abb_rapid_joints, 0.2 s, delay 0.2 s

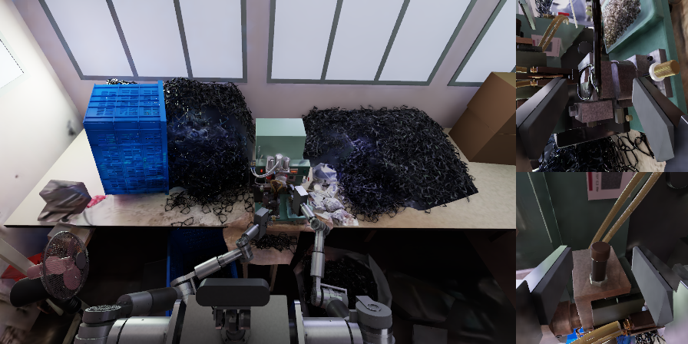R joints 130 -92 -77 -64 39 39 45, 776 -261 277, 93 30 -22, -23 0 -97, 38. L joints -114 -112 151 -66 34 42 31, 638 -135 213, 77 -49 -40, -42 9 -91, 40. Camera -123 -44 1362, 69 -1 -72, 0 -100 2
T_ROB_R: MoveAbsJ [130.0,-92.1,-76.8,-64.3,39.1,38.5,44.9], vmax, fine, tool0;
T_ROB_R: g_MoveTo 37.5;
T_ROB_L: MoveAbsJ [-113.9,-111.7,151.4,-65.6,33.7,42.2,31.2], vmax, fine, tool0;
T_ROB_L: g_MoveTo 40.4;

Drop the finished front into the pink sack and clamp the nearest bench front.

T_ROB_R: MoveAbsJ [130.6,-92.1,-76.8,-63.2,39.2,38.1,44.6], vmax, fine, tool0;
T_ROB_R: g_MoveTo 36.7;
T_ROB_L: MoveAbsJ [-114.7,-111.8,151.8,-64.2,33.9,41.7,29.6], vmax, fine, tool0;
T_ROB_L: g_MoveTo 39.9;
